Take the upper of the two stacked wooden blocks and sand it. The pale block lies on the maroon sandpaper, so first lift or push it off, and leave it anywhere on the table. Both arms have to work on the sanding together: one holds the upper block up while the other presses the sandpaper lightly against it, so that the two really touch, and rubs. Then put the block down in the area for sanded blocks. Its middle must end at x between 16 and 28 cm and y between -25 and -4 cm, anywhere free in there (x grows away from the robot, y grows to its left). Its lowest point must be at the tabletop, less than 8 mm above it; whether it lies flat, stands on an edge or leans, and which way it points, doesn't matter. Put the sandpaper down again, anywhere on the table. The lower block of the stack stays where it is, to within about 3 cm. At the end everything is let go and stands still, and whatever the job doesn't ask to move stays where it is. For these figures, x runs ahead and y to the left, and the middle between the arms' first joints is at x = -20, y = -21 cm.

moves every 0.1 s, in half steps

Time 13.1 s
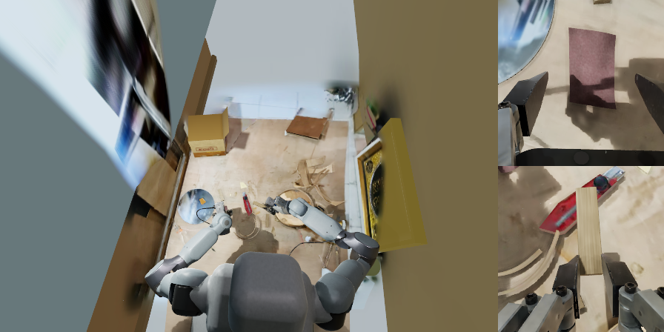C566 R528870343447582522538500592019e622764269 L466877336491592538597500524074e415785242

R504504502 L505498496
hold
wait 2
L504524488
L508548480500498500500
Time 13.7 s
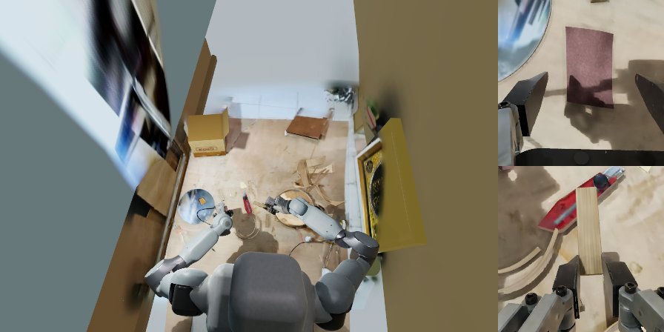C566 R528870343448582521538500593019e622764269 L466879336491592539597500524074e415785242

L506566476497498501495
L505570482497500501495
L497552492
L497532496
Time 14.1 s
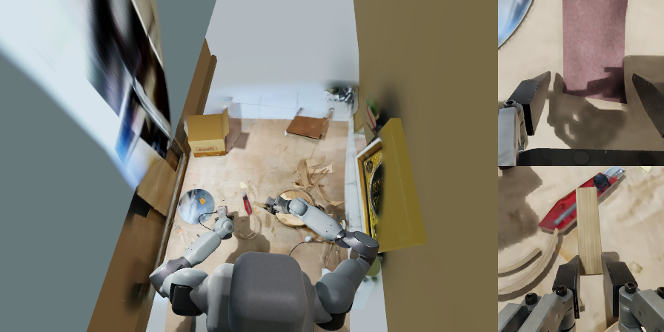C566 R528870343448582521538500593019e622764269 L467891333490592538597500524070e418787241

L499514502500500500460
L502504501500500500460
L504500502500500500460
L504500502500500500460
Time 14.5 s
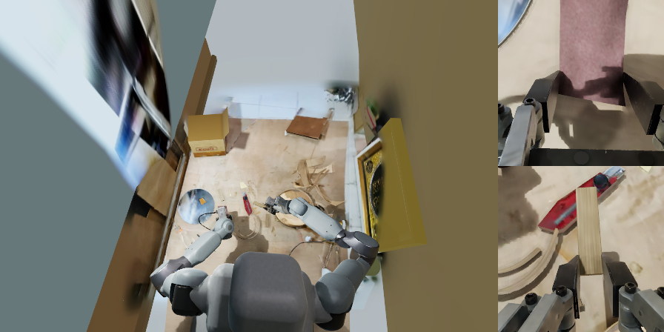C566 R528870343448582521538500593019e622764269 L467892333490592537597500525054e419787242

L502500501500500500460
L503500499500500500460
L503476499
L503452499
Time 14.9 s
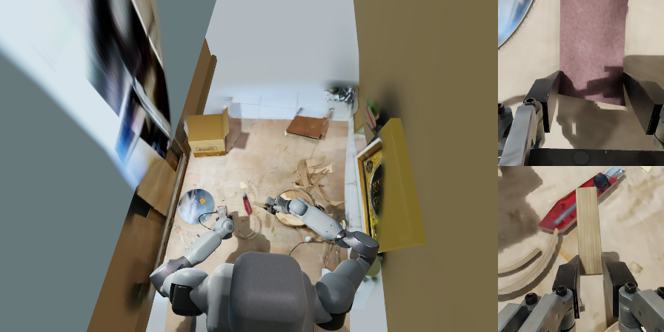C566 R528870343448582521538500593019e622764269 L467889333490592537597501525053e418787242

L504436505501506498490
L507434508501512498490
L513452514500526500490
L522472518500540500490
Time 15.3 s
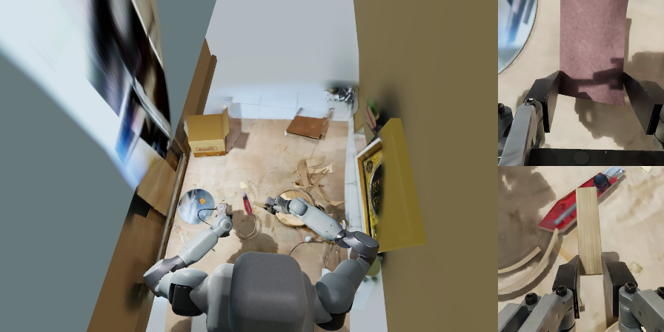C566 R528870343448582521538500593019e622764269 L469879334496593538599500511053e412783243

L518482521500544500490
L517484520500544500490e450454557
L518482523502546501490e452448567
L516482522501546503490
